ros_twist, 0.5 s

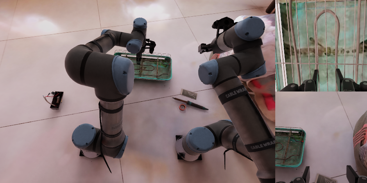R 402 -320 380, 50 1 -87, 2 -100 -1, 64. L 552 28 110, 0 0 -100, -100 6 0, 32. Camera -187 25 985, 49 0 -87, 3 -100 1

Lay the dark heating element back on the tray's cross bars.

right_twist: {linear: {x: 0.000, y: 0.000, z: 0.000}, angular: {x: 0.00, y: 0.00, z: 0.00}}
right_gripper: {position: 0.064}
left_twist: {linear: {x: 0.000, y: 0.001, z: -0.021}, angular: {x: 0.00, y: -0.01, z: -0.01}}
left_gripper: {position: 0.000}
